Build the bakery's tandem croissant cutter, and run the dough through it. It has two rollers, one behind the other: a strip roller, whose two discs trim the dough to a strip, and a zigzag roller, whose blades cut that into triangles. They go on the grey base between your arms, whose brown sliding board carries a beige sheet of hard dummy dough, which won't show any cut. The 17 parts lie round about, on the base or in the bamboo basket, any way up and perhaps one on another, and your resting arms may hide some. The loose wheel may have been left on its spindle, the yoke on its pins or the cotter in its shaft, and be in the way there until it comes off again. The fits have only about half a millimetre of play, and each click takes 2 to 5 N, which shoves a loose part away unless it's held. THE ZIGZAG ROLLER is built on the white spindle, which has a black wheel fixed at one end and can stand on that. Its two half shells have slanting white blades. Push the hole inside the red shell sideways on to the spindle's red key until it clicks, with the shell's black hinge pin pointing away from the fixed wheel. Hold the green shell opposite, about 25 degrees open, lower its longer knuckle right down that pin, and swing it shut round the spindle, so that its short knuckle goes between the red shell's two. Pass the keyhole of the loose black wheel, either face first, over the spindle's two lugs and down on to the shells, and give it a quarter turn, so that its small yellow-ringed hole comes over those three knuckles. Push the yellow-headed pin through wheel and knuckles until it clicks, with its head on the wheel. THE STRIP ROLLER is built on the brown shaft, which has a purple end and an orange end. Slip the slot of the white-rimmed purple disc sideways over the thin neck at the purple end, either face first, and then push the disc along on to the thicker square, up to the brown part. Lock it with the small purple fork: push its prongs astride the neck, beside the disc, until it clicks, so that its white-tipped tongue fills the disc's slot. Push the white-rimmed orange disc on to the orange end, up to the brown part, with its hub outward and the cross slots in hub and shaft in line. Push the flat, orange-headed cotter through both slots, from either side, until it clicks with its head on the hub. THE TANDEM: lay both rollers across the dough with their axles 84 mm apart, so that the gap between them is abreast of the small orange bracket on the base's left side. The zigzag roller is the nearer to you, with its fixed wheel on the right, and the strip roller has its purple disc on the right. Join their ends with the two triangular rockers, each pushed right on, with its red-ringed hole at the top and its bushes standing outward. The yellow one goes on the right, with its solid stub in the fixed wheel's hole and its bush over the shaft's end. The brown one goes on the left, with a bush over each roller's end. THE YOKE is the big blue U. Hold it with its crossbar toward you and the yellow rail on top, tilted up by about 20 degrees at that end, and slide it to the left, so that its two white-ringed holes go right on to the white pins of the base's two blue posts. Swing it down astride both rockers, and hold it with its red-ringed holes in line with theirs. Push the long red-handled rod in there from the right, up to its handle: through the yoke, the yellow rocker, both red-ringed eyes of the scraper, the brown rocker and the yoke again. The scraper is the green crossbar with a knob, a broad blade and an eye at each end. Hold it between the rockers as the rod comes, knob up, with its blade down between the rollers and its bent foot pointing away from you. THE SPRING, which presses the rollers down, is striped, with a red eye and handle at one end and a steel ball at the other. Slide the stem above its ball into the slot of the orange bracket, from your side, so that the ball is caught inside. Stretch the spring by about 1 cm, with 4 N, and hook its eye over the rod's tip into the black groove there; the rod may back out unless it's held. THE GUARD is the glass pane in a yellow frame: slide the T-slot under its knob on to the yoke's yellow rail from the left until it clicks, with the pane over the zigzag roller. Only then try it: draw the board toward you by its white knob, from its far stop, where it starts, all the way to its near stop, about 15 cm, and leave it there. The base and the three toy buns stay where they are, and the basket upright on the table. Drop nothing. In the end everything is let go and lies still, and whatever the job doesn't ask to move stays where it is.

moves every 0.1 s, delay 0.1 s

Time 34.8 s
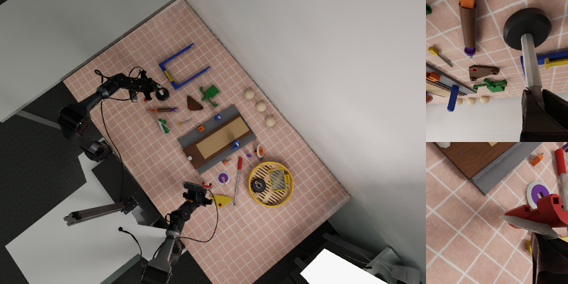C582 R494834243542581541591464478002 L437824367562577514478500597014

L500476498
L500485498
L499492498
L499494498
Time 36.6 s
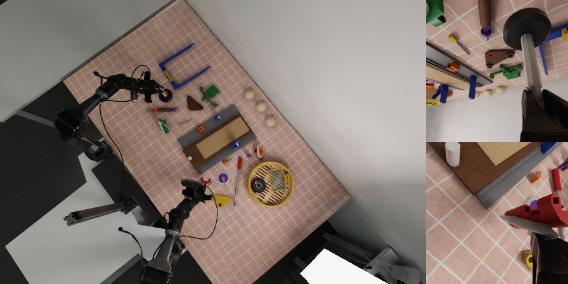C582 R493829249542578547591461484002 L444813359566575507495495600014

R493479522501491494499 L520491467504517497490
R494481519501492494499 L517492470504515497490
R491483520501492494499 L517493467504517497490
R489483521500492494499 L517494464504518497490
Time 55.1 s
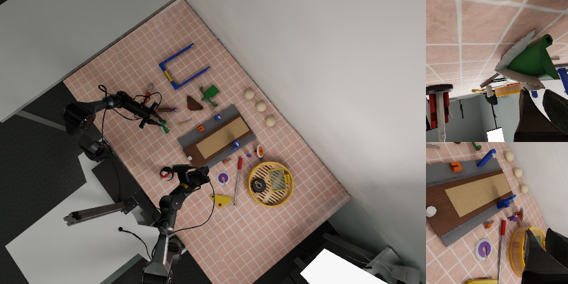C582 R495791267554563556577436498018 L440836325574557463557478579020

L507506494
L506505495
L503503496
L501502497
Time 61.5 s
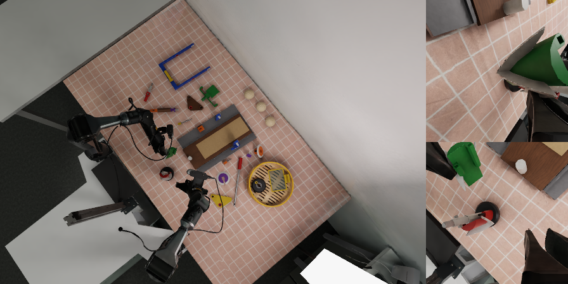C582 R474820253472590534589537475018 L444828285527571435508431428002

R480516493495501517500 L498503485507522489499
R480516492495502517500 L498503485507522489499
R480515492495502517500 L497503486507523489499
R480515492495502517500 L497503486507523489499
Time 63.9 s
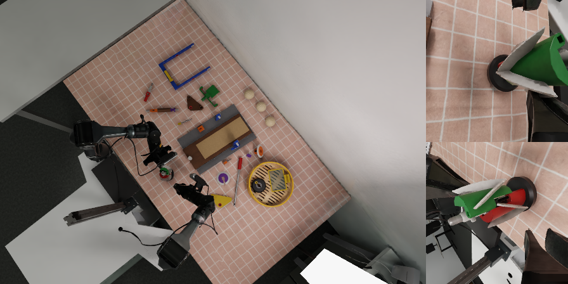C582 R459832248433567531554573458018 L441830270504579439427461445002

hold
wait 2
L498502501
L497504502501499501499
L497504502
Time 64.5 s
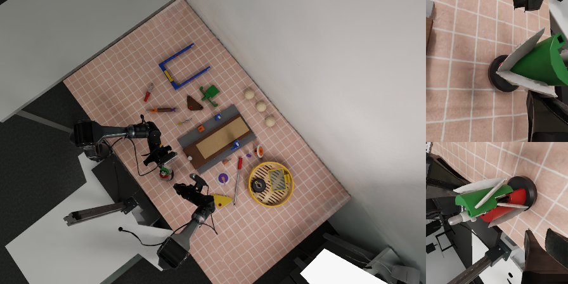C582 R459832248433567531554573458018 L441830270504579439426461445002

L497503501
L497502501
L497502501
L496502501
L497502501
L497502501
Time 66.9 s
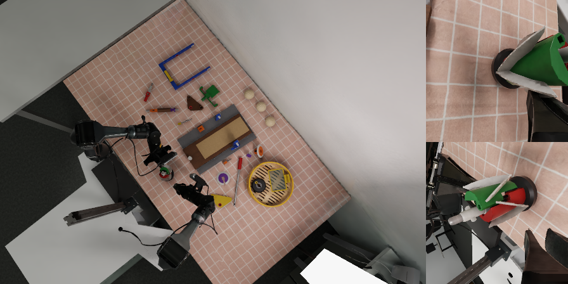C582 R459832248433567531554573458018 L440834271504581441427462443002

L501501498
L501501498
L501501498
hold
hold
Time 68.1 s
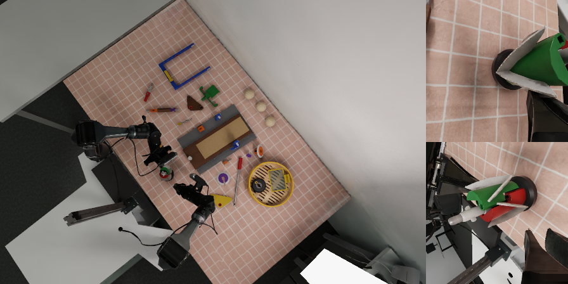C582 R459832248433567531554573458018 L440835271504580441427462443002

L499504500
L500506500
L500507500
L500507500
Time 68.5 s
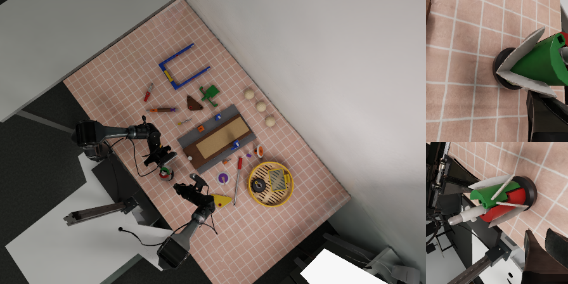C582 R459832248433567531554573458018 L440836271505580441428462442002

L499504500
hold
hold
hold
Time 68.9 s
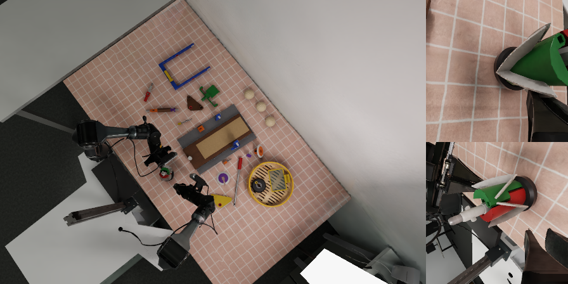C582 R459832248433567531554573458018 L440837271505580441428462442002

L498500499500496500499
L497500498500491500499
L496500496500487500499
L496500495501486501499
L496499495501485501499
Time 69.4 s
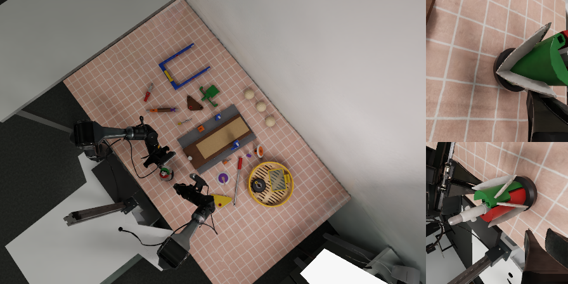C582 R459832248433567531554573458018 L439837270511580441433462436002

L496499495500484501499
L496500495500484501499
L497500495500484501499
L497500495500484501499
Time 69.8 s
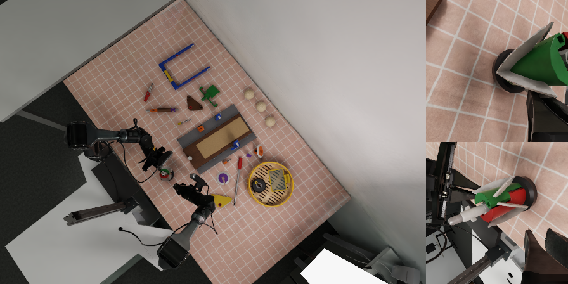C582 R459832248433567531554573458018 L438837268521581444445462425002

L497500494500484501499
L498500495499485501499
L498500495499486501499
L498500497500490500499
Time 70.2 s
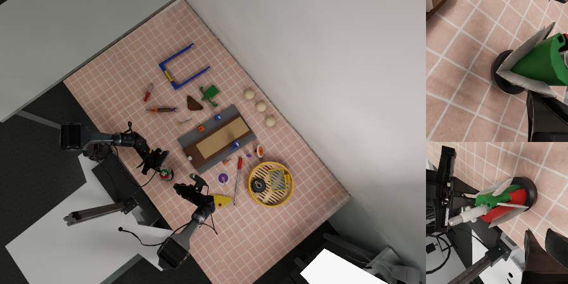C582 R459832248433567531554573458018 L437837266529581448458462417002

L499500499500494500499
L499500500500497501499
hold
hold
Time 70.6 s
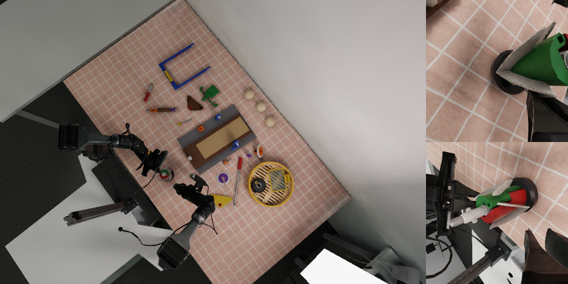C582 R459832248433567531554573458018 L437837265532580450463462415002

L500500501500500500499
hold
L500500501500501500516
L500500501500501500516
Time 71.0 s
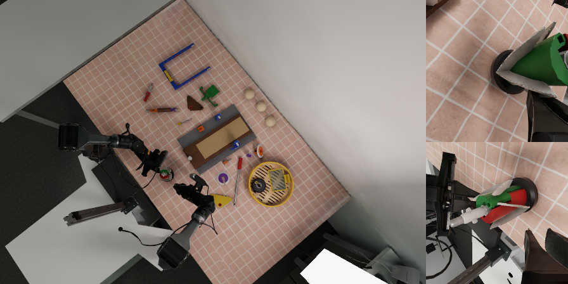C582 R459832248433567531554573458018 L437837265532580450464462415004

L500500501500501500511
hold
hold
hold
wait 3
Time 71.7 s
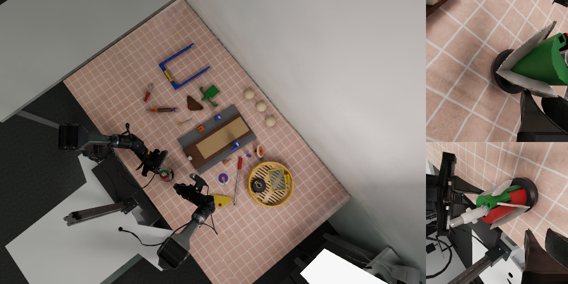C582 R459832248433567531554573458018 L437837265532580450464462415017

hold
hold
hold
hold
R513501503497502497540 L500496502
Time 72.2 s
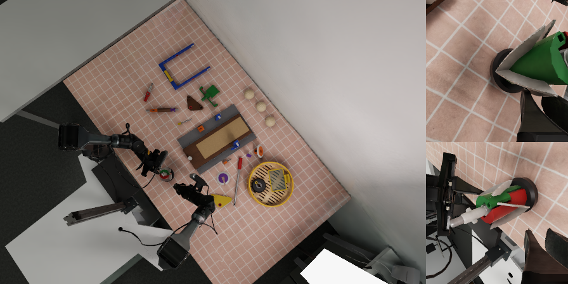C582 R459832248433567531554573458018 L437838265531580450463461415017

R526502507495503493540 L498493504
R538501511493505489540 L498491505
R545500512493506487526 L498488505
R548500512493508486513 L499487505
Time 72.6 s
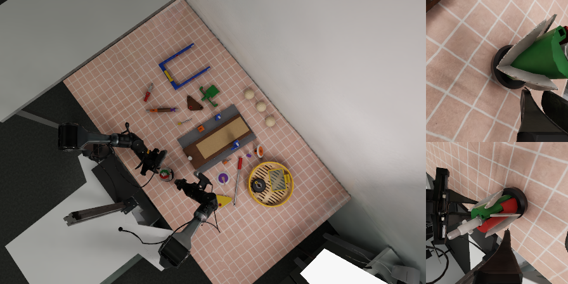C582 R466832250438573530556567452070 L436837266530581450463461416017

R535501508495506490500 L500489504
R536499507496506489500 L501489504
R540497508496507488500 L500488504
R548495510496509486500 L500486505
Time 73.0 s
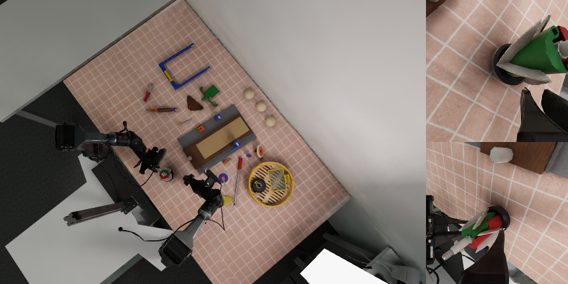C582 R477832253448581529559558444078 L435835268530581449463461416017

R537497507497507489500 L501488504
R537496506497508489500 L502488504500498497500
R541494507497509488500 L503486505500498496500
R549492508496511486500 L504484506500498496500
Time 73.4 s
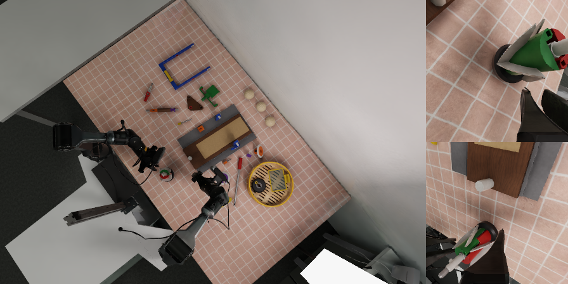C582 R488830256459587529560549437078 L434832269531581450462462416017

R552491507496512486500 L507483506500498495500
R552490506497512486500 L510482506501497494500
R551490505497512486500 L511481506501497494500
R551490504497513486500 L513481507501496493500
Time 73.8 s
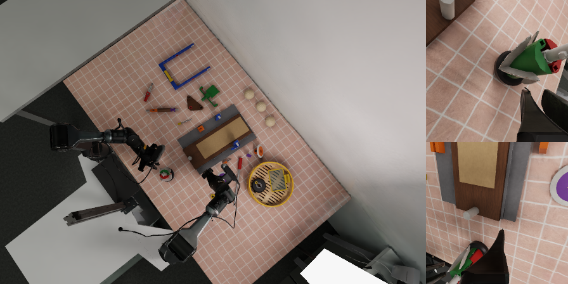C582 R502828258474592528558539428078 L436829271535580450462464415017

R552489503497514486500 L514480509501495492500
R549490502498513487500 L514481509501495493500
R550490500498514487500 L515481511501494492500
R552491499497515486500 L516480512501494492500
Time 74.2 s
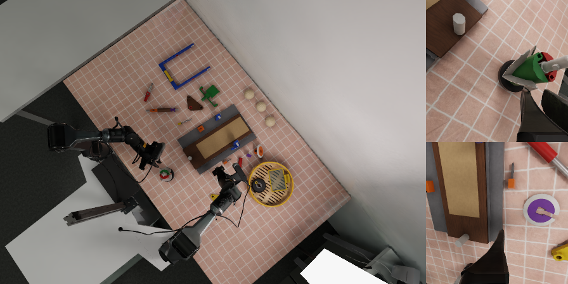C582 R516825259489596527551529419078 L439824273540578452462466414017

R548491498497514487500 L515482512501494492500
R549493496497515487500 L515482513500493492500
R551495494497516488500 L516483515500491492500
R546496494498514489500 L515484515501492493500
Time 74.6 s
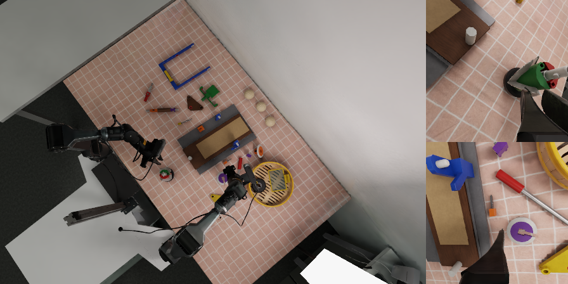C582 R529824258503597523541520411078 L442821276546576454465468412017

R546499491497515489500 L515484515501492493500
R547502489496516489500 L514484515501492493500
R543503490496514489500 L512486514501493494500
R539506489496514490500 L511486512501493494500
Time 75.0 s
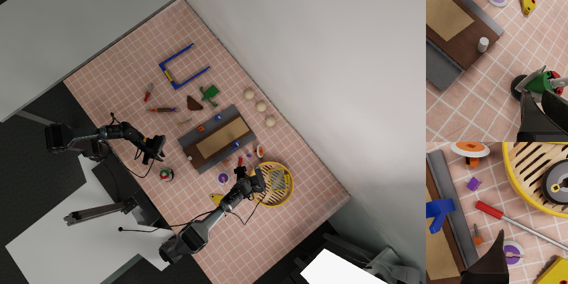C582 R541826256514598516527512405078 L445819280551575458468471410017

R535508489496512492500 L510486510500494494500
R532507489496511493500 L510487509500494495500
R528505490497509493500 L509488508500495495500
R522502493498506494500 L509488507500495495500
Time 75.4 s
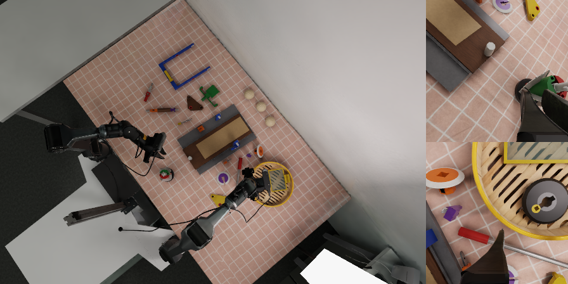C582 R550831252521597508515505401078 L446817282554574460471472409017

R519501494499505494500 L508489506500496495500
R518500495499504495500 L508489506500496495500
R517500495499504495500 L507489505501496495500
R516500495499503495500 L507488505501496495500
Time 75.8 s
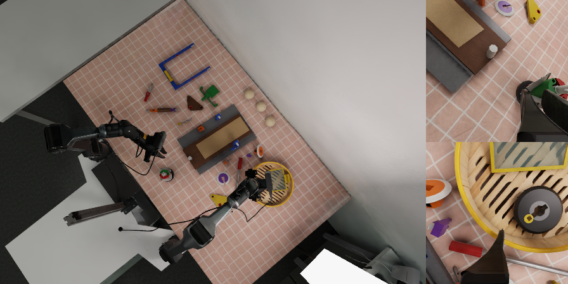C582 R553834250523597504510502401078 L447817283555573460472472408017

R515499495499503495500 L507489505501496496500
R515499496499503495500 L507489506500496496500
R515498496499503495500 L507490506500496496500
R513496498500502495500 L506491505501497496500
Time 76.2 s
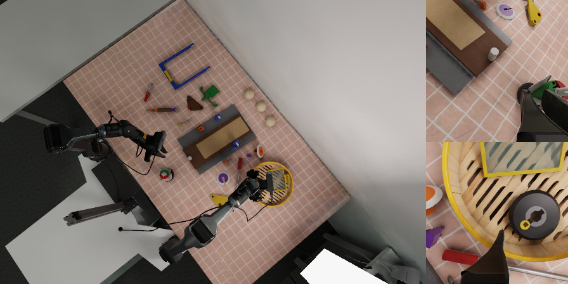C582 R555836249524597501507500400078 L448816284557573461472472408017

R511495498501501496500 L505491504501497496500
R510494499501501496500 L505491504500497497500
R510494499501500496500 L505491504500497497500
R509494500501500496500 L505491503500497497500
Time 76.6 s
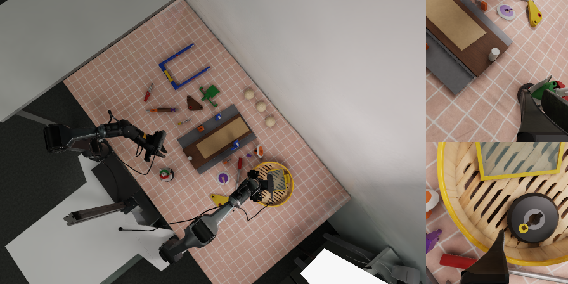C582 R555837248524597501506499400078 L448815284557572461472473408017

R509494500501500496500 L504493502500497497500
R508494500501500497500 L503496502
R506495500 L502498501
R503496500
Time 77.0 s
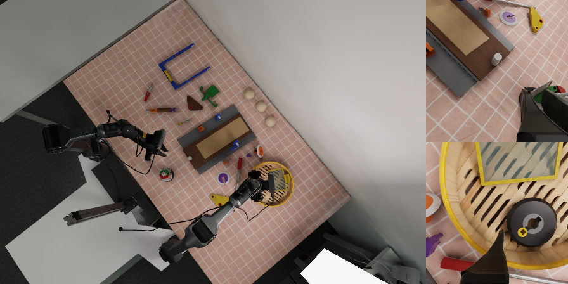C582 R557836248527596501506500400078 L449814285560571463474474407017

R501498500
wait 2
R503502500500503497500
R505505500500507495500
R506510500500508495500
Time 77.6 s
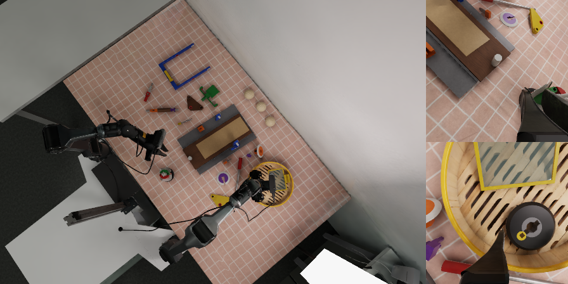C582 R559835248529596501504500400078 L449813285561571463474474407017

R504514500500507496500
R501514500499504498500
R500515500
R499515500
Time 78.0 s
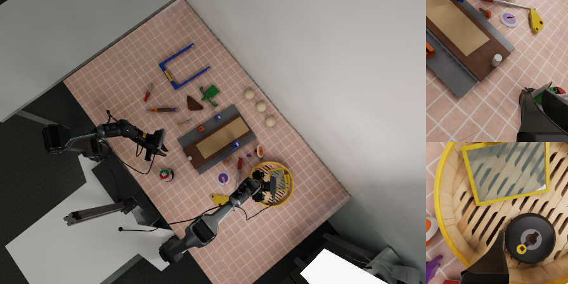C582 R562837247535594499496501400078 L449813285561571463474474407017

R499515501
R498515501
R497513501
R498512501
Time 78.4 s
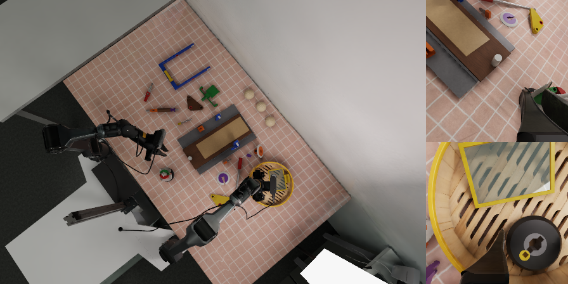C582 R563840248535594499496501400078 L449813285561571463474474407017

R498513500
R497512500
R497509500
R496507499
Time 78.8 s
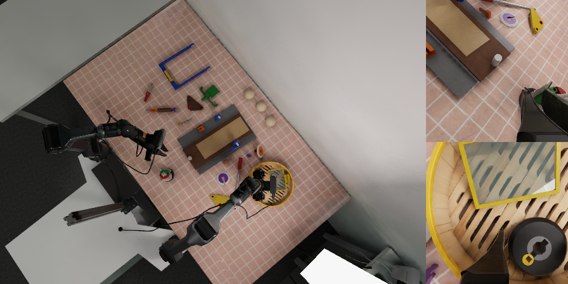C582 R563841248535594499496501400078 L449813285561571463474474407017

R496507499
R496507499
R496507499
R497506499
R498504500
R499502501
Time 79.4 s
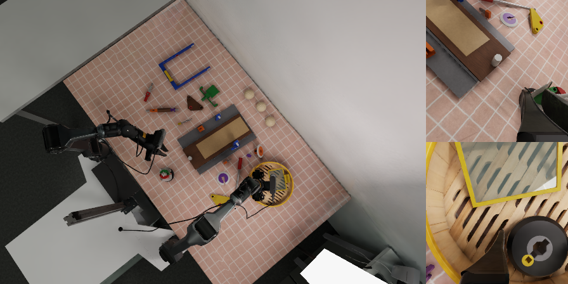C582 R562843248534594498496500400078 L449813285561571463474474407017

R499500501
hold
hold
R500499500500500500460
R500499500500500500460
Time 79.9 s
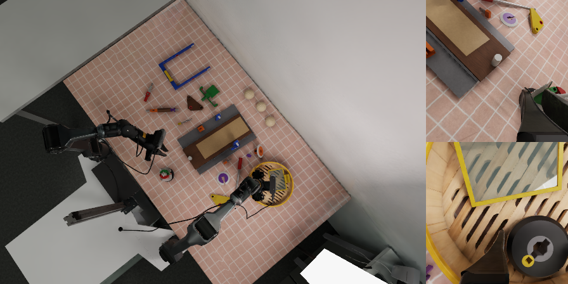C582 R562843248534594498496500400074 L449813285561571463474474407017

R500500500500500500460
R500500500500500500460
R500500500500500500460
R500494500
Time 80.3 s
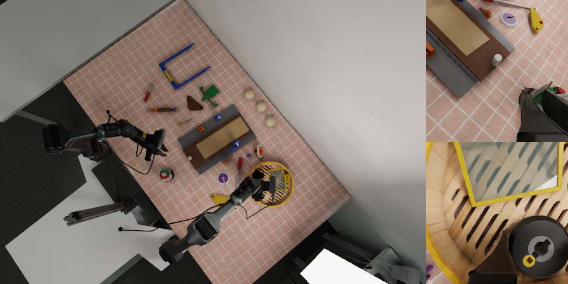C582 R562843248534594498496500400070 L449813285561571463474474407017

R500488500
R500478500
R500470500
R499474500
R499482501
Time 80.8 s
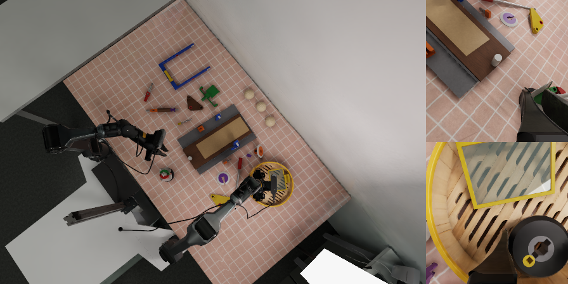C582 R563839247534594497496499400070 L449813285561571463474474407017

R499489502
R499492502
R498493502
R498494502
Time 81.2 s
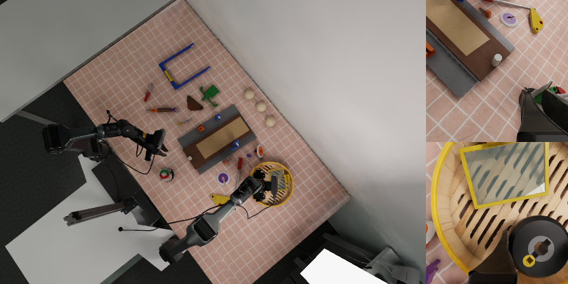C582 R563837247534594497496498400070 L449813285561571463474474407017

R499494501
R500495501
R500497501
hold
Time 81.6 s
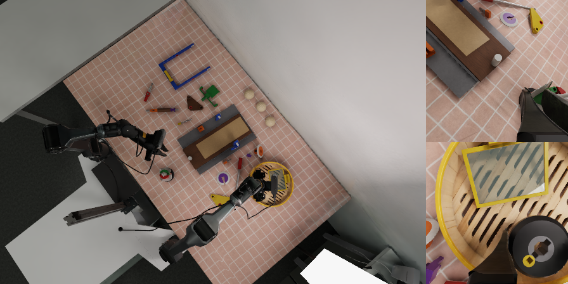C582 R562836248534594498496499400070 L449813285561571463474474407017

hold
hold
R503499500500494500490 L500498500
R506499500501488499490 L500495500500501499500
R509496503501481498490 L500492499500501498500
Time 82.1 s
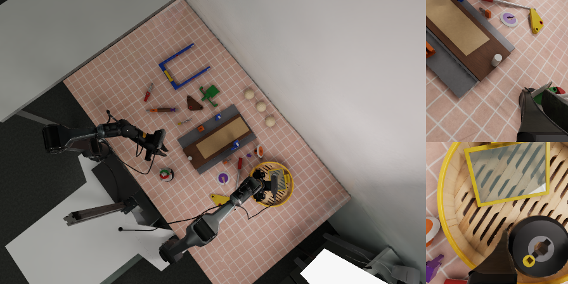C582 R562835248534594499499499400070 L449813285561571463475474407017

R513494504503478496490 L500490499501502497500
R511492508503476494490 L500487498501502497500
R509489512504476493490 L499486498500502496500
R504484518505476492490 L499483497500502496500
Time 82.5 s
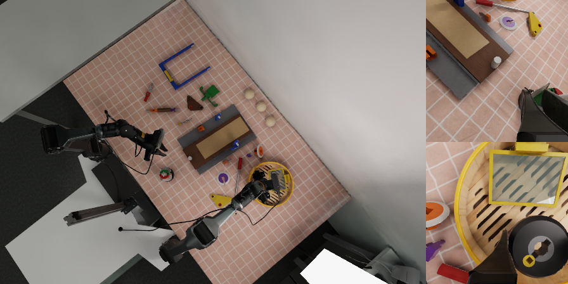C582 R565833250535593510524501403070 L449811285563569464474475407017

R501480522505476492490 L498481497500503495500
R494477527506477492490 L496481495500503495500
R489476530506478492490 L495480495500504495500
R490482525505484494490 L496484495500504497500
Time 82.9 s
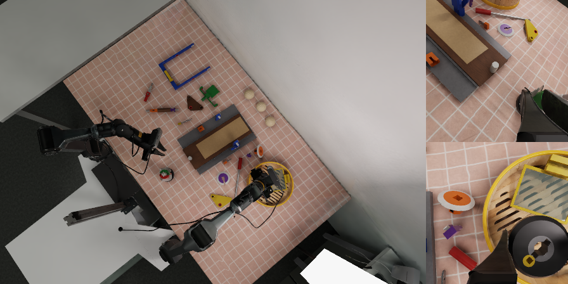C582 R564826257537590524549503413070 L448806285566566464473476407017

R485484526504485495490 L495487494499504497500
R480485527503485495490 L493487494499504497500
R479484527503485495490 L492487494500504497500
R475484528504485496490 L490490493499504498500
